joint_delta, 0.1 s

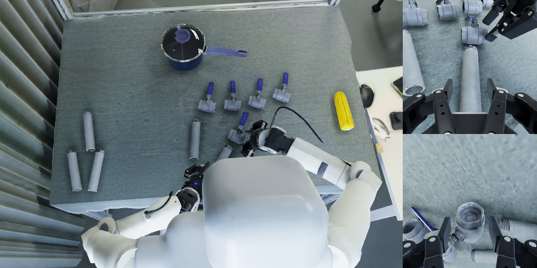R joints -36 -32 68 -90 -126 5 -51, 398 -119 46, 34 27 -90, -85 50 -17, 51. L joints -12 23 -72 -103 -52 34 -18, 298 1 42, 63 -51 -58, -55 -82 13, 55. Camera -6 54 1277, 33 -1 -94, -7 -100 -1

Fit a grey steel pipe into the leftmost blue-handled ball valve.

R500512505523506504511499 L500490500525504489513499
